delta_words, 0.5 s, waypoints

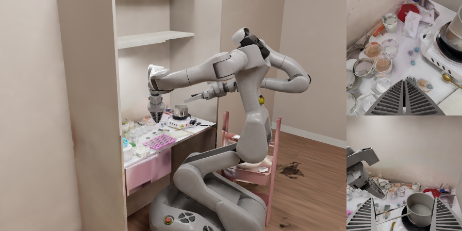R 100 631 2033, -86 38 35, 38 2 92, 119. L -99 768 2001, 2 90 44, 100 0 -4, 1. Camera 836, 0 34 94, 100 0 0

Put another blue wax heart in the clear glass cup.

R close 1 L right 15 down 8 away 25 tipnear 1 ccw 8 open 24
